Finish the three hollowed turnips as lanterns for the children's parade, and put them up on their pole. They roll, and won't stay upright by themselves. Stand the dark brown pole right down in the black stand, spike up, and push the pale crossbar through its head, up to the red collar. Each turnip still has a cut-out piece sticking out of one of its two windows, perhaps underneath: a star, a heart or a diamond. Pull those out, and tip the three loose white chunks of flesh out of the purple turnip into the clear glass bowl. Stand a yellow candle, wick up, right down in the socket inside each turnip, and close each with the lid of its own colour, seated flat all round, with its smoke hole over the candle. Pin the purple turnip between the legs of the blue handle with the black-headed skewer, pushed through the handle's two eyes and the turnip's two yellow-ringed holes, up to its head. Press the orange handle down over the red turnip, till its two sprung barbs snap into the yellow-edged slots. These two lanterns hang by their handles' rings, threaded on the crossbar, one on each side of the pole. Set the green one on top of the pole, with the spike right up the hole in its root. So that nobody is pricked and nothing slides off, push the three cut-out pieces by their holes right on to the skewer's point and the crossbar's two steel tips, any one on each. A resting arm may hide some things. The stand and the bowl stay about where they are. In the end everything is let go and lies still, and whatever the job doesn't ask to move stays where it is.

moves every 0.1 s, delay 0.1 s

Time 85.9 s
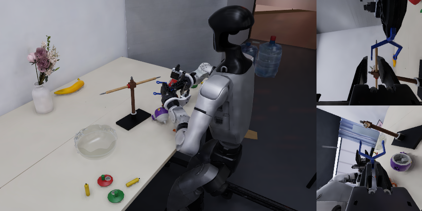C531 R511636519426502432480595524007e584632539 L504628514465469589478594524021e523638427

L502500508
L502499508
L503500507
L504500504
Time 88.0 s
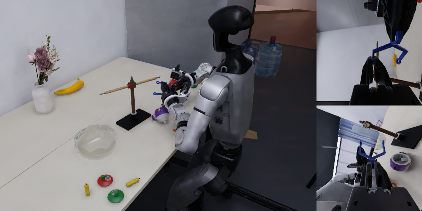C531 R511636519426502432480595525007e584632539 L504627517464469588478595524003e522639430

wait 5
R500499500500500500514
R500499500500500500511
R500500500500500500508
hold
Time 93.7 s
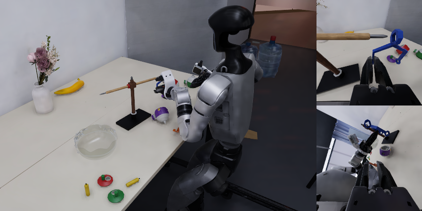C531 R535638533419508442482591538017e606624537 L497639530445525580583501556003e528644452

L504497502
L504497502
L504497502
L504498502
L504498502
L504498502
L503498502
L503498502
L503498502
L503498502
L503498502
L503498502
L503498502
L503498502
L502499501
hold
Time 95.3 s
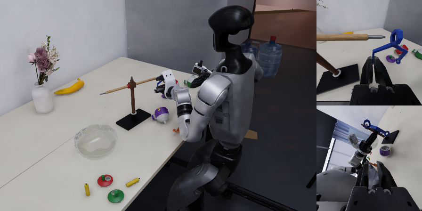C531 R535638533419508442482591538017e606624537 L497639530446524581583501556003e528644452

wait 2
L498498499
L495498497
L494498495
L495499496
L498500498
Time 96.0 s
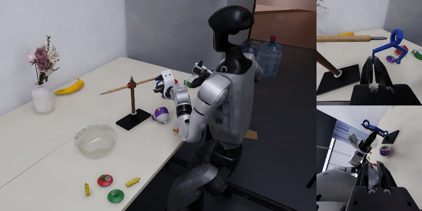C531 R535638533419508442482591538017e606624537 L496638530446524581583500555003e527644451

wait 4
L498501500
L497502500
L498502500
L499501500
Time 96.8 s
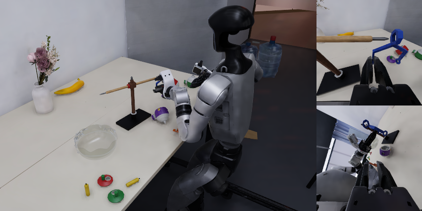C531 R535638533419508442482591538017e606624537 L496638529446524581583500555003e527644451

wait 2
L499501500
L498501499
L493501496
L488501493
L485500491500501499498
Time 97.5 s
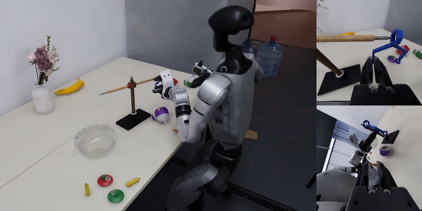C531 R535638533419508442482591538017e606624537 L495639529446524581583501555003e526643450

L485500491
L490499494
L492498496
L492498495
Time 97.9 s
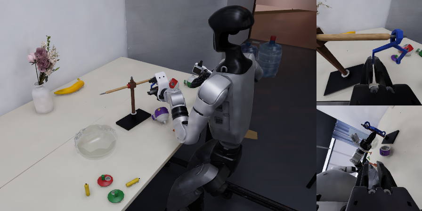C531 R535638533419508442482591538017e606624537 L490639526447525581584500554003e524643447

L491499495
L492499495
L492499495
L491500495
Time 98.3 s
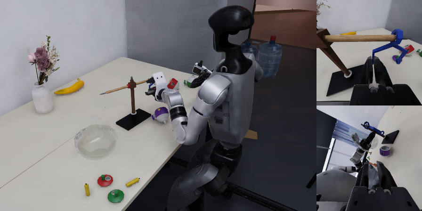C531 R535638533419508442482591538017e606624537 L488639524448524582584500554003e523642446

L492500496
L494501497
L496502498
L498502499
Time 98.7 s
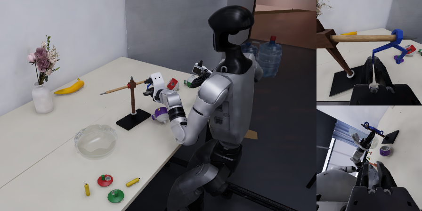C531 R535638533419508442482591538017e606624537 L486639523448524582584500554003e522642445

L498502499
L498501499
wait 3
L498501499
hold
hold
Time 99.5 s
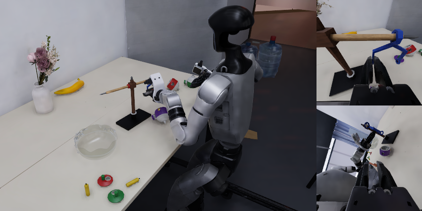C531 R535638533419508442482591538017e606624537 L486639523448524582584500554003e523642444

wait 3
L500500500500500500515
L500500500500500500515
L500500500500500500510
hold
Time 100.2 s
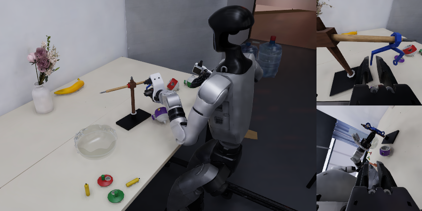C531 R535638533419508442482591538017e606624537 L486639523447524582584500554016e523642444

hold
hold
L508497488
L516494475500501501500
L517493470498507504500
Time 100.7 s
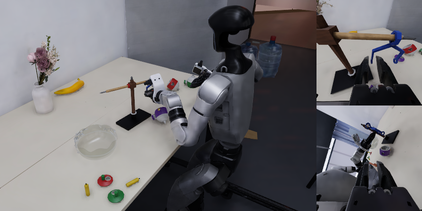C531 R535638533419508442482591538017e606624537 L487640520447525581584500555016e523642442

L513494472497513507500
L510498475496516510500
L510500477496517511500
L508499479497517514505
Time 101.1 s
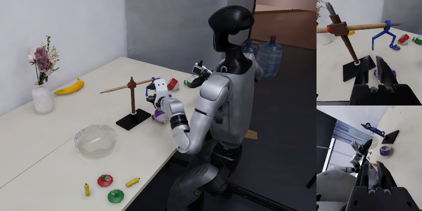C531 R535638533419508442482591538017e606624537 L491640510457527586590510542016e524638428

L507500480497516516505
L506501481497515517500
L505503482496514518500
L505503482496513519500
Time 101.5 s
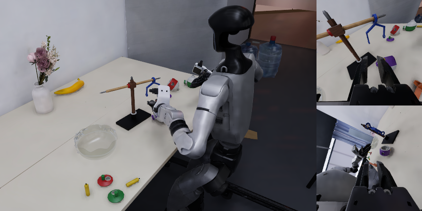C531 R535638533419508442482591538017e606624537 L495642502471526592594528522021e525631416

L506504483495513519500
L506505484495512519500
L506505485495512519500
L506506485495512519505
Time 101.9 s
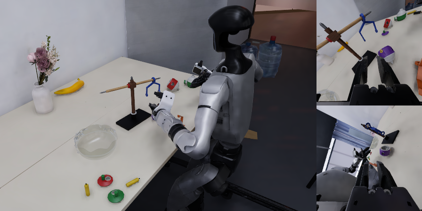C531 R535638533419508442482591538017e606624537 L497644496480526594588548505021e526626411

L506507485495512520505
L507507486494511520500
L507508486494511519500
L507507487494511519500
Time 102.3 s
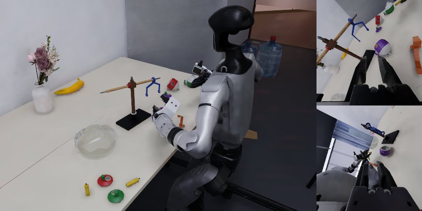C531 R535638533419508442482591538017e606624537 L500647492488529595574567489025e526622408

L506508488494510519500
L507508489494510520500
L507508489494510520500
L508508489493510520505
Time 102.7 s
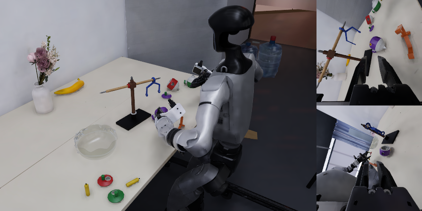C531 R535638533419508442482591538017e606624537 L504649488494533594554580475025e526619406

L508509490493510519505
L509508491493510519500
L509507492494510519500
L510507492494510520500
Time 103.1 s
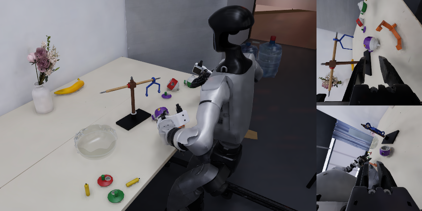C531 R535638533419508442482591538017e606624537 L507653485497540591531587462030e526616405

L510506493493511520500
L510507494493510520500
L509507495493510520500e506498497
L509506496494509518500
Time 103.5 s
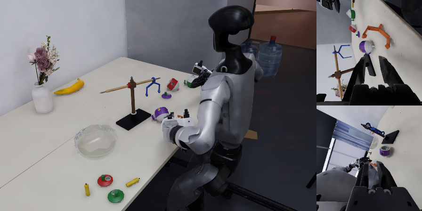C531 R535638533419508442482591538017e606624537 L512655483500547588504588453030e527614404

L508505496494508516500
L507505496495507513500
L506504497496505512500
L506504497496505511500
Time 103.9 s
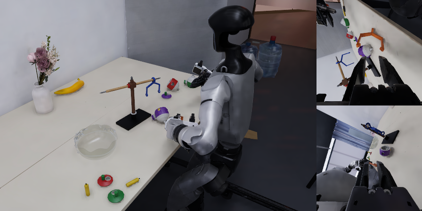C531 R535638533419508442482591538017e606624537 L515657482500553585483584448030e529614403

L506504497496505511500
L505504498496504509500
L504503498498502505500
L502501499
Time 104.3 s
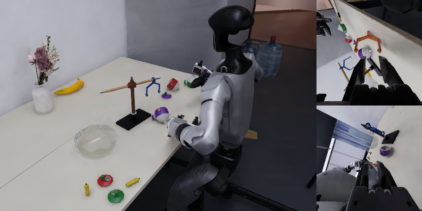C531 R535638533419508442482591538017e606624537 L517658481498556582470578446030e530614403

hold
hold
hold
L501508500
L502515500
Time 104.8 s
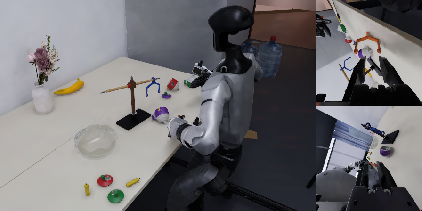C531 R535638533419508442482591538017e606624537 L517659481498556583469578446030e530614403

L501517499
L501515500499501500500
L501513501
L501512502
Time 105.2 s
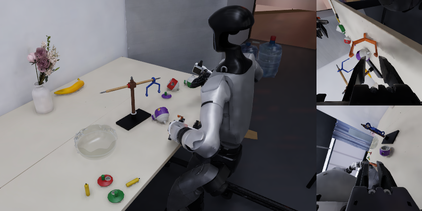C531 R535638533419508442482591538017e606624537 L517663482498556583469579447030e531618404

L502509500
L501507502
L501507504
L500508505
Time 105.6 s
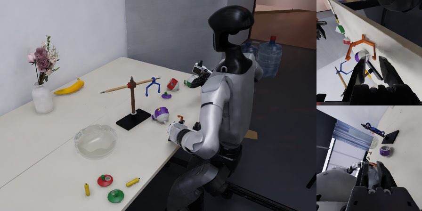C531 R535638533419508442482591538017e606624537 L518665483498555583468579447030e531620405

L501508503
L501506501
L501504499
L501502499
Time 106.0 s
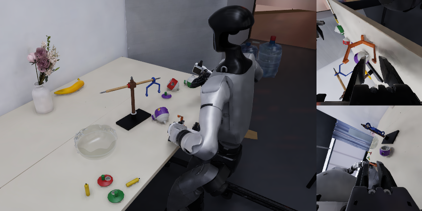C531 R535638533419508442482591538017e606624537 L518667485498555583468579447030e531622406

L501502499
L501502499
hold
hold
L501501499499500500470
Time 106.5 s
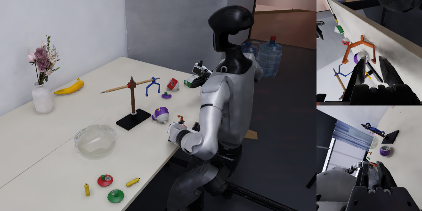C531 R535638533419508442482591538017e606624537 L518667485498556583468578447030e531623406

L500501499499500500470
L500501499500500500484
L501500500500500500492
L501500500500500500492
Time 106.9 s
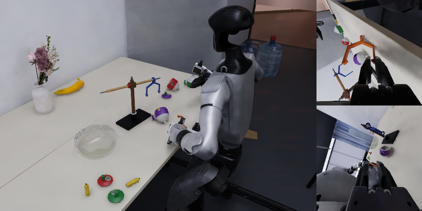C531 R535638533419508442482591538017e606624537 L518667485498556583468578446008e531622406

L500500500500500500492
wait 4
L499491498500498497492
L498482497501497495492
L494483495503493489492
L490490494504490484492
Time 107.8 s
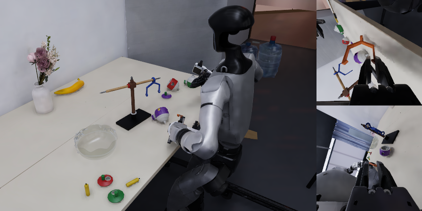C531 R535638533419508442482591538017e606624537 L517664483499557582473579445008e530620405

L487497491504487481492
L487499489504487481492
L488499490504487481492
L487499490504487481492
